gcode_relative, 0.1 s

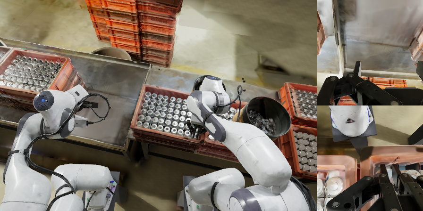R 250 -234 286, -47 7 -88, 16 99 -1, 14. L 347 352 388, 46 -1 -89, 1 100 -1, 88. Camera -84 -37 1192, 49 1 -87, 6 -100 1

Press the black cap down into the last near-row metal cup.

T1 G91 G1 X0.2 Y0.1 Z-0.3 A0.2 B-0.2 C-0.2 S0.0
